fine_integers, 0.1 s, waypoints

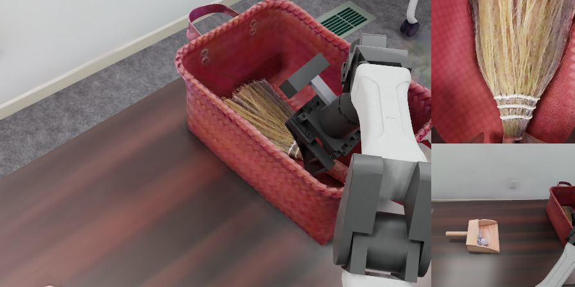R 497 -147 27, 32 35 -88, 61 -79 -9, 52. Camera -21 142 777, 62 -13 -78, -21 -98 0
49695,-14718,2665,-26935,-8932,-6159,5181

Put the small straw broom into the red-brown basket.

50099,-14417,13565,-26603,-8133,-8891,6119
